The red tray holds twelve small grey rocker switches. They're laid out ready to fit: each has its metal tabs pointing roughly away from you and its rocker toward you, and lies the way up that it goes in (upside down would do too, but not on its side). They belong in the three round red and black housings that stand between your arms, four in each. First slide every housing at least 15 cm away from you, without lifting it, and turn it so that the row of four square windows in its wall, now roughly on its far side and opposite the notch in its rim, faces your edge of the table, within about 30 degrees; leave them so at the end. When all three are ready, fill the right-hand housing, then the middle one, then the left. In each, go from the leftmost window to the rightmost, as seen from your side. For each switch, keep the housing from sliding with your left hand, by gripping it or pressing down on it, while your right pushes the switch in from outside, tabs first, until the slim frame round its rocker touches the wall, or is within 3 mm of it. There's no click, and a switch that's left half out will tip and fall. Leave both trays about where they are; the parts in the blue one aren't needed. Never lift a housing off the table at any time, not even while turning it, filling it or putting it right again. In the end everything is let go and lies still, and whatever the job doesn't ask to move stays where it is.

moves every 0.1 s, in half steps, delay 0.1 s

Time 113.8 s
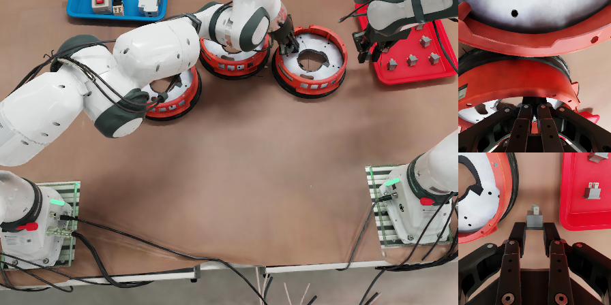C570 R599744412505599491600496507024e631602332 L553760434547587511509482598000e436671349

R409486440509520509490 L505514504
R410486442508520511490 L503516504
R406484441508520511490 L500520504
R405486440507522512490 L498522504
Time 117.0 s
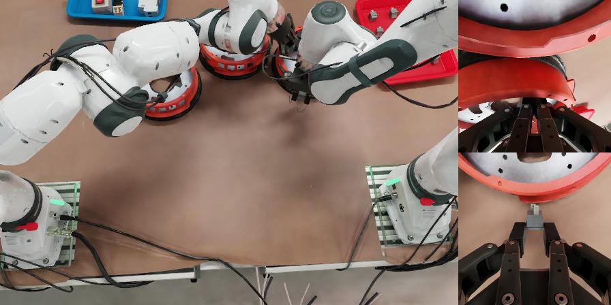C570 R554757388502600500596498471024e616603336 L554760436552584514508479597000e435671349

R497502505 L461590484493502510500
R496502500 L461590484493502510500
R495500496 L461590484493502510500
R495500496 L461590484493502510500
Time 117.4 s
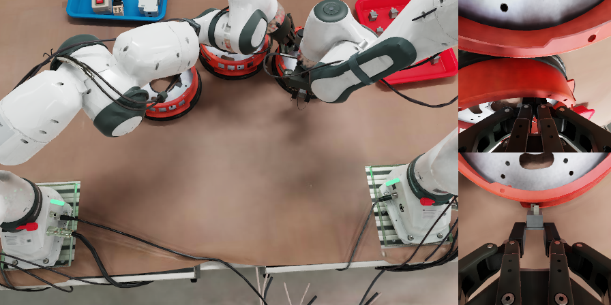C570 R554757389500600500596500471024e616604337 L554760436552584514508479597000e435671349

R497498496 L461590484495502511500
R497498496 L461590484495502511500
R497498496 L461590484495502511500
R497498496 L461590484495502511500
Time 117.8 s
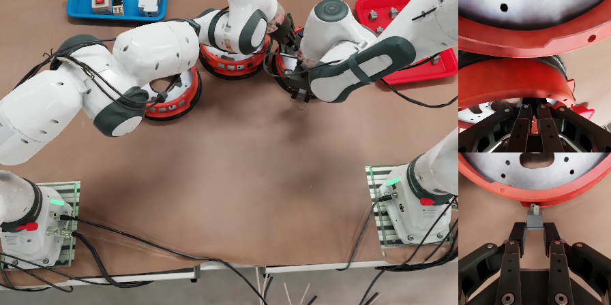C570 R553757389500600499596500471024e615604337 L554760436552584514508479597000e435671349

L461590484495502511500
L461590484495502511500
L461590484495502511500
R501498503 L458590482495502511500
R503498504 L457590480495502511500
R502498505 L455590479493502510500
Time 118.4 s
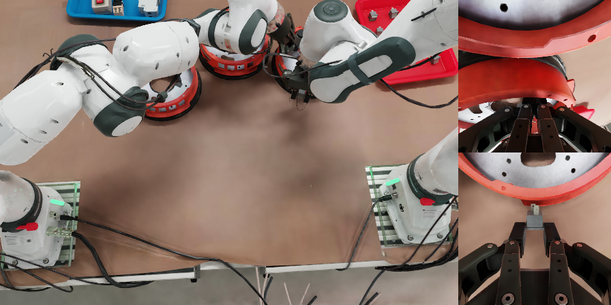C570 R553757389500600500596500471024e615604337 L554760436552584514508479597000e435671349

R504500506 L454590476492502512500
R505500509 L452590475492502512500
R507500510 L449590472492502512500
R508500511 L447590471491502514500
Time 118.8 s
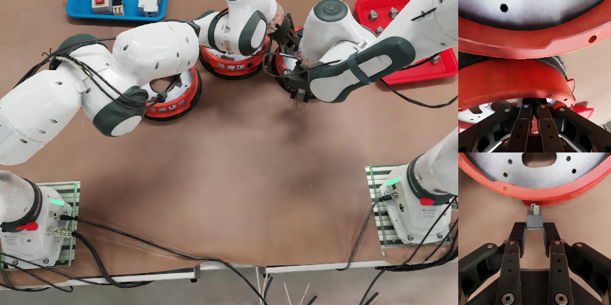C570 R553757389500600500596500471024e615604337 L554760436553583515508478597000e435670349

R507500512 L446590468491502514500
R509502513 L445590467491502515500
R509502513 L444590465491502515500
R509502513 L443590462489504515500
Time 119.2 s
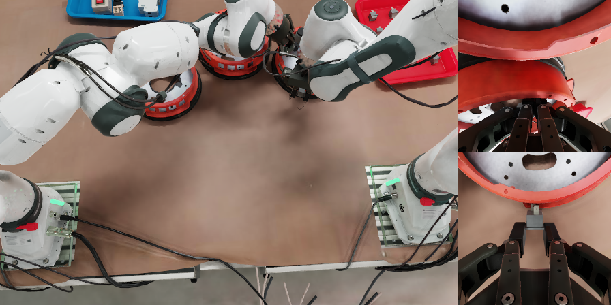C570 R553757390499600500596500471024e616604337 L554760436554583516507477597000e435669349

R507502512 L441590461488504516500
R508502511 L440590459488504516500
R507504508 L440590459488504516500
R507504508 L442590459488504516500
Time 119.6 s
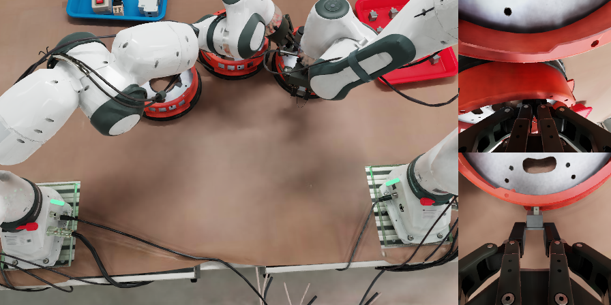C570 R553756391499600500596501471024e616604337 L553760435554583516507477597000e435668349

R508504506 L444590460488504516500
R508504506 L445590461488504516500
R506504505 L447590462488504516500
R505504504 L447590462488504516500
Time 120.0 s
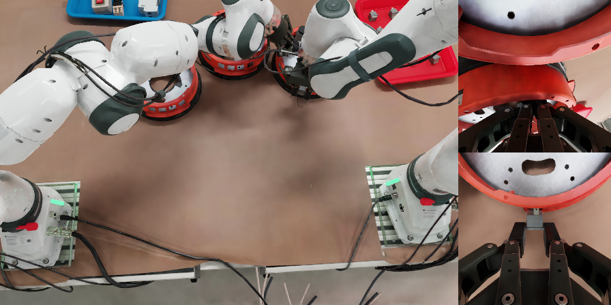C570 R554757391499600500596500471024e616604337 L553760435554583516507477597000e435667348

L447590462488504516500
L449590463488504516500
L449590463490504517500
R498498499 L449590463490504517500
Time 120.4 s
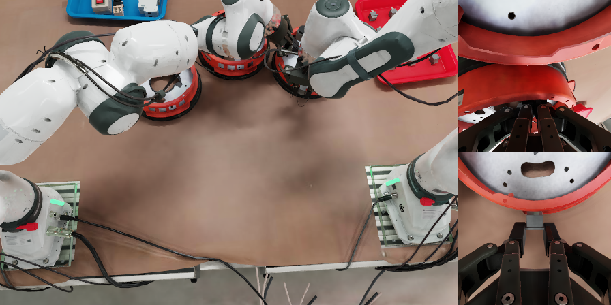C570 R554757392500600499596500471024e615604338 L553760435554583516507477597000e435667348

R496498500 L449590463490504517500
R493498501 L449590463490504517500
R491498500 L449590463490504517500
R489500499 L449590463490504517500
R489500499 L449590463490504517500
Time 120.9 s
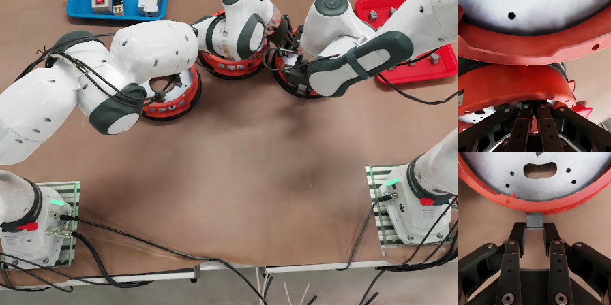C570 R553757392500600499596500471024e615604338 L553760435554583516507477597000e435667348

R489500499 L449590463490504517500
R487500500 L449590463490504517500
R486500502 L449590463490504517500
R483500503 L449590463488504516500
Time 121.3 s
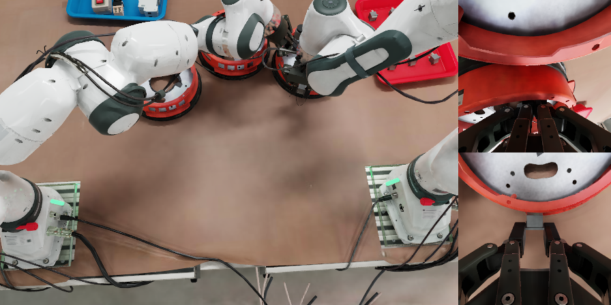C570 R553757392500600499596499471024e614604339 L553760435554583516507477597000e435667348

R482500505 L449590463488504516500
R482500505 L449590463488504516500
R482502505 L449590463490504517500
R482504505 L449590463490504517500
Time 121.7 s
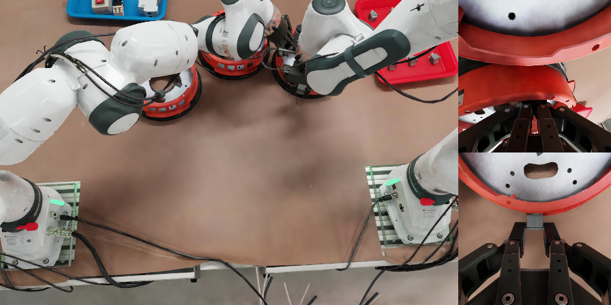C570 R553758392501600498596499471024e614604339 L553760435554583516507477597000e435667348

R482504505 L449590463490504517500
R482506505 L449590463491504515500
R482506505 L449590463489504515500
R482508505 L449590463488504516500
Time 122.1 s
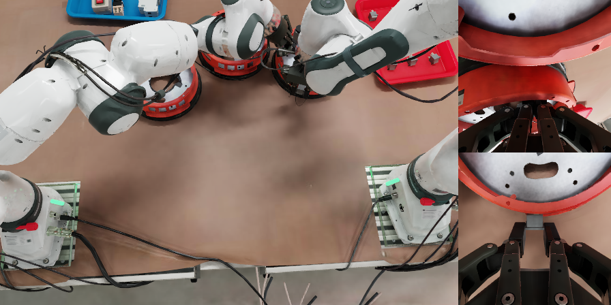C570 R553758392501600498596499471024e614605340 L553760435554583516507477597000e435667348

R482508505 L449590463488504516500
R482508505 L451590464488504516500
R482508505 L451590464488504516500
R482508505 L451590464488504516500
R482508505 L451590464488504516500
R482508505 L451590464488504516500
R482508505 L451590464488504516500
R482508505 L451590464488504516500
R485506504 L449590463488504516500
R488504501 L451590464488504516500
R491502500 L451590464488504516500
R494500499 L451590464488504516500
R496498498 L451590464488504516500
R500496496 L451590464488504516500
R503494495 L451590464488504516500
R505494494 L451590464488504516500
R508494493 L451590464488504516500
R511494492 L451590464488504516500
R511494492 L451590464488504516500
R511494492 L451590464488504516500
R511494492 L451590464488504516500
R511494492 L451590464488504516500
R511494492 L451590464488504516500
R511494492 L451590464488504516500
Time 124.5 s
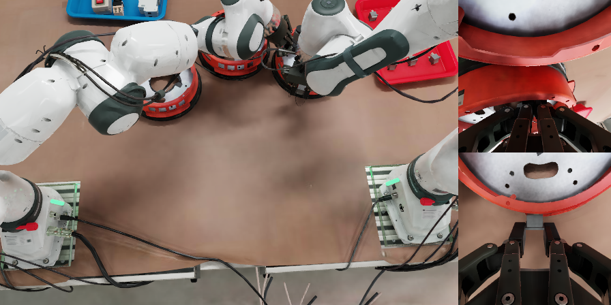C570 R553758392500600499596499471024e614604339 L553760435554583516507477597000e435666348

R507494494 L451590464488504516500
R503494499 L451590464488504516500
R496494503 L451590464488504516500
R496496505 L451590464488504516500
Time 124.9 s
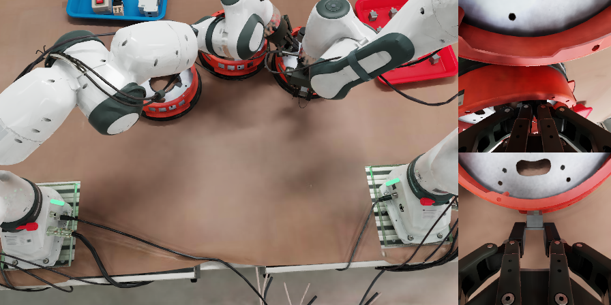C570 R555758391500600499596500471024e615604338 L553760435554583516507477597000e435666348

R494498504 L451590464488504516500
R496500505 L451590464488504516500
R496500503 L451590464488504516500
R496500503 L451590464488504516500
R496500503 L451590464488504516500
R496500503 L451590464488504516500
R496500503 L451590464488504516500
L451590464488504516500
L451590464488504516500
L451590464488504516500
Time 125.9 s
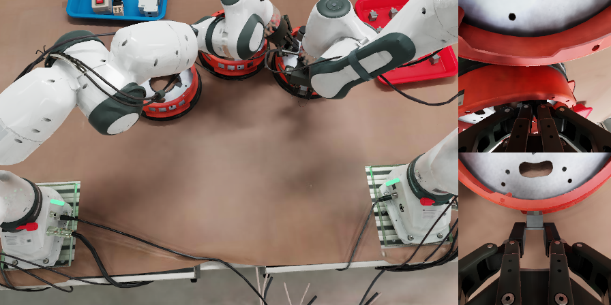C570 R554757392499600500596500471024e616604338 L553760435554583516507477597000e435666348

R501502503 L451590464488504516500
R501504503 L451590464488504516500
R503504504 L451590464488504516500
R503504504 L451590464488504516500
R504504506 L451590464488504516500
R504504506 L451590464488504516500
R504504506 L451590464488504516500
R506504507 L451590464488504516500
R506504507 L451590464488504516500
R506504507 L451590464488504516500
R504504506 L451590464488504516500
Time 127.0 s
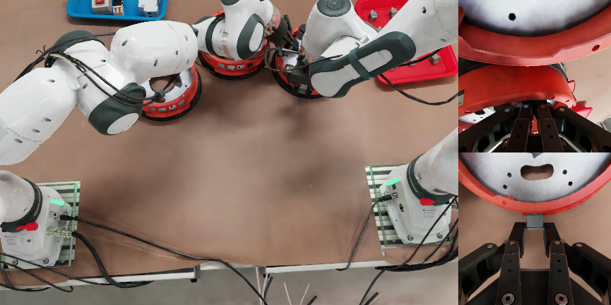C570 R555757393499600500596501471024e616604338 L553760435554583516507477597000e435666348

R502506505 L451590464488504516500
R502506505 L451590464488504516500
R502506505 L451590464488504516500
R503506508 L451590464488504516500
R503506508 L451590464488504516500
R503506508 L451590464488504516500
R503506508 L451590464488504516500
R503506508 L451590464488504516500
R503506508 L451590464488504516500
R503504508 L451590464488504516500
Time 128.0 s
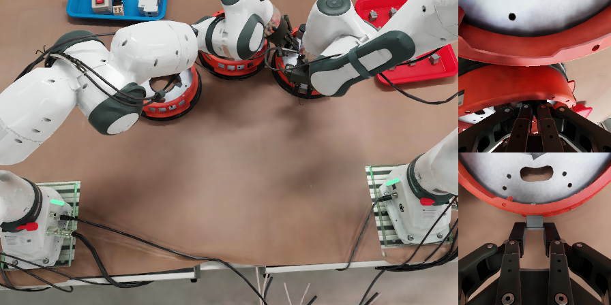C570 R555757394500600500596500471024e615604339 L553760435554583516507477597000e435666348

R502502505 L451590464488504516500
L451590464488504516500
R499500493 L451590464488504516500
R497498492 L451590464488504516500
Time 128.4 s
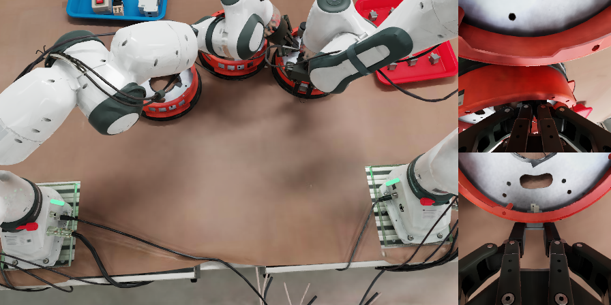C570 R555758395500600499596500471024e615604339 L553760435554583516507477597000e435666348

R497498492 L451590464488504516500
R499498493 L451590464488504516500
R499498493 L451590464488504516500
R500498496 L451590464488504516500
R500498496 L451590464488504516500
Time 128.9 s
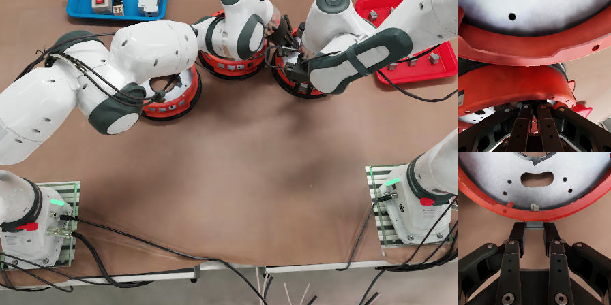C570 R555758394500600499596500471024e615604339 L553760435554583516507477597000e435666348

R502498496 L451590464488504516500
R502498496 L451590464488504516500
R502498496 L451590464488504516500
R501498498 L451590464488504516500
R502496501 L451590464488504516500
R503496504 L451590464488504516500
R504496506 L451590464488504516500
R505496509 L451590464488504516500
R504496511 L451590464488504516500
R505496513 L451590464488504516500
R506496516 L451590464488504516500
R507496519 L451590464488504516500
R508496521 L451590464488504516500
R506496520 L451590464488504516500
R504496520 L451590464488504516500
R503496517 L451590464488504516500
R503496517 L451590464488504516500
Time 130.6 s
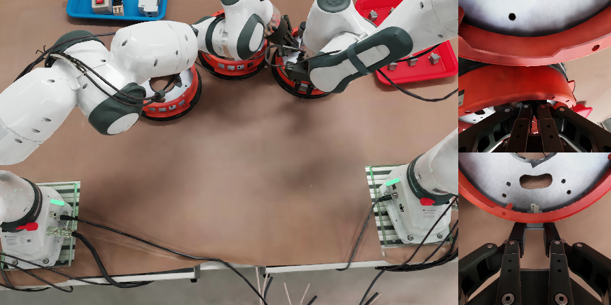C570 R555757395500600499596500471024e615604340 L553760435554583516507477597000e435666348

R502498514 L451590464488504516500
R502500510 L451590464488504516500
R501500507 L451590464488504516500
R501500507 L451590464488504516500
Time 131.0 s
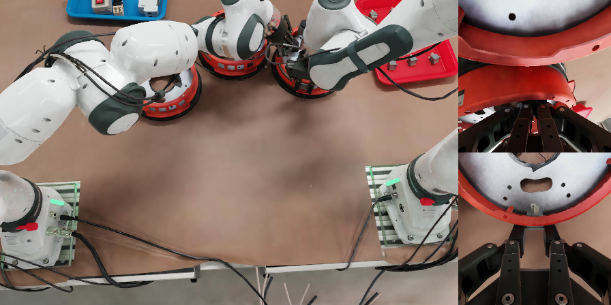C570 R556757396500600499596500471024e615604340 L553760435554583516507477597000e435666348

R501500507 L451590464488504516500
R501500507 L451590464488504516500
R500504504 L451590464488504516500
R500506500 L451590464488504516500
R500506500 L451590464488504516500
R500506500 L451590464488504516500
R500504500502500501514 L451590464488504516500
R499504497502500501507 L451590464488504516500
R499504497502500501518 L451590464488504516500
R499504497502500501512 L451590464488504516500
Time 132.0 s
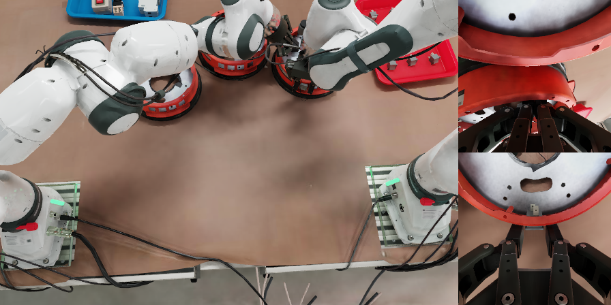C570 R556757396500600499596499471036e615604340 L553760435554583516506477597000e435666348

R497504496502498501508 L451590464488504516500
R497504496 L451590464488504516500
R495504496 L451590464488504516500
R496504494 L451590464488504516500
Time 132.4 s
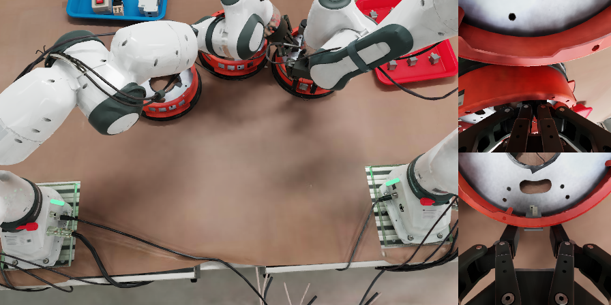C570 R556757396500600499596499472042e615604340 L553760435554583516506477597000e435666348

R496504494 L451590464488504516500
R496504494 L451590464488504516500
R498504495 L451590464488504516500
R498504495 L451590464488504516500
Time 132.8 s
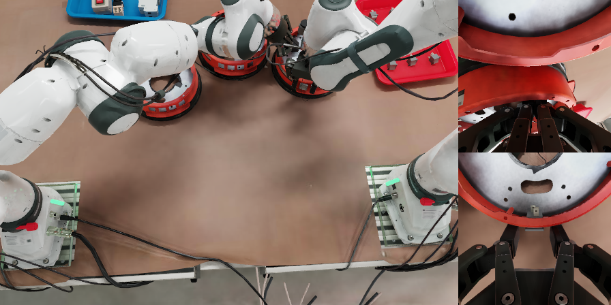C570 R556757396500600500596500472042e615604340 L553760435554583516506477597000e435666348

R499504493 L451590464488504516500
R498502486 L451590464488504516500
R495502478 L451590464488504516500
R491500472 L451590464488504516500
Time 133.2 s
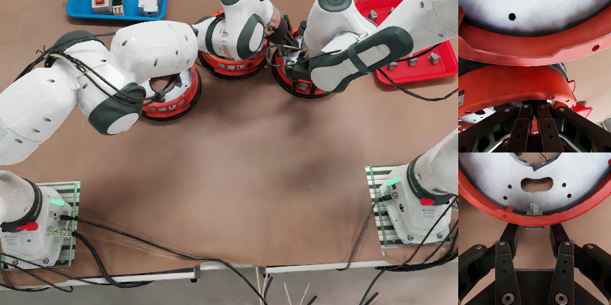C570 R556758395500600500596500473042e615604340 L553760435554583516506477597000e435666348

R491500467 L451590464488504516500
R492498474 L451590464488504516500
R497496483 L451590464488504516500
R500492491 L451590464488504516500
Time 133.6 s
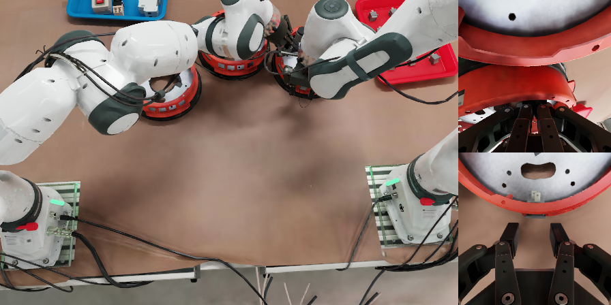C570 R554759391500600500596500473042e614604339 L553760435554583516506477597000e435666348

R502492496 L451590464488504516500
R501490498 L451590464488504516500
R501490498500504500460 L451590464488504516500
R501490498500504500460 L451590464488504516500
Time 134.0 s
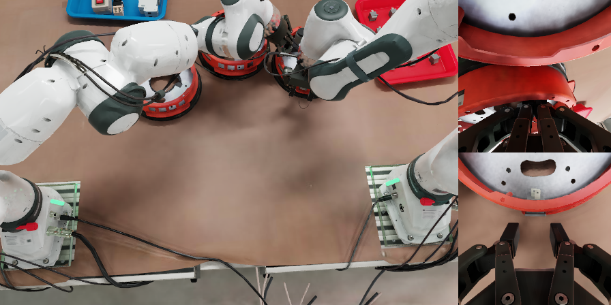C570 R554759391500600500596500472033e614604339 L553760435554583516506477597000e435666348

R501490498500502500460 L451590464488504516500
R501490498500502500475 L451590464488504516500
R503492499500500500489 L451590464488504516500
R504494497 L451590464488504516500
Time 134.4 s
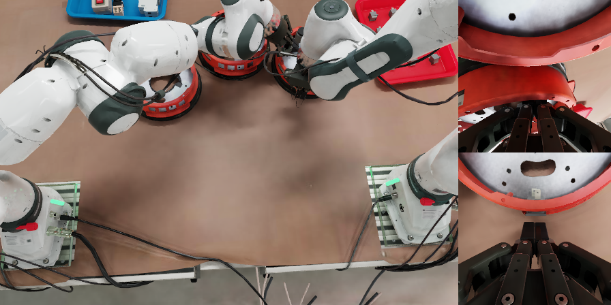C570 R554758391500600500596500472000e615604339 L553760435554583516506477597000e435666348

R506496496 L451590464488504516500
R506498496 L451590464488504516500
R504500495 L451590464488504516500
L451590464488504516500
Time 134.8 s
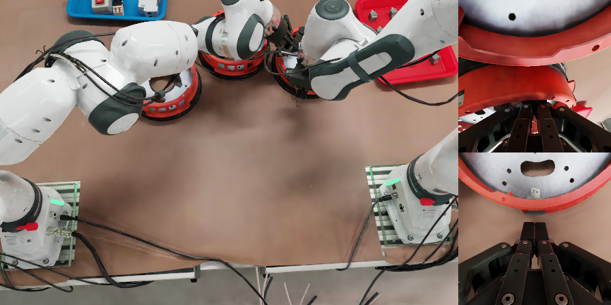C570 R554758391500600500596500472000e615604338 L553760435554583516506477597000e435666348

L451590464488504516500
L451590464488504516500
R501500507 L451590464488504516500
R503500512 L451590464488504516500
R505500518 L451590464488504516500
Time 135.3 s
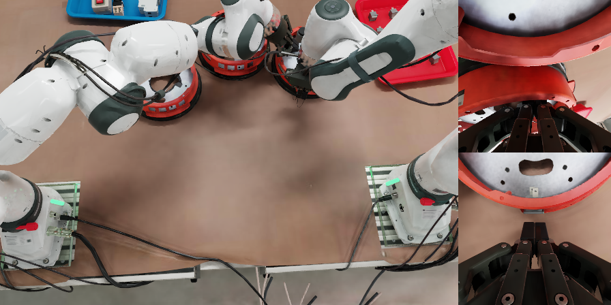C570 R555758391500600500596500471000e615604338 L553760435554583516506477597000e435666348

R505500522 L451590464488504516500
R503500521 L451590464488504516500
R501500522 L451590464488504516500
R501500522 L451590464488504516500
